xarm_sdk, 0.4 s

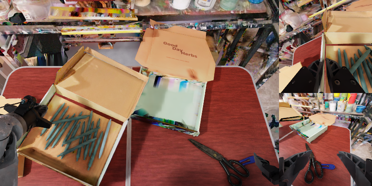R 250 -416 166, 75 29 -59, 35 -94 -1, 79. L 409 337 177, 69 -6 -72, -34 -90 -25, 4. Camera 103 -4 835, 48 0 -88, 0 -100 0
right.set_servo_cartesian([249.9, -415.9, 165.9, -178.9, -53.8, 19.6])
right.set_gripper_position(850)
left.set_servo_cartesian([408.7, 336.6, 177.4, -160.5, -40.3, -33.6])
left.set_gripper_position(41)

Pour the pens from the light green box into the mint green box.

left.set_servo_cartesian([468.6, 243.8, 200.5, -154.4, -39.5, -53.9])
left.set_gripper_position(0)
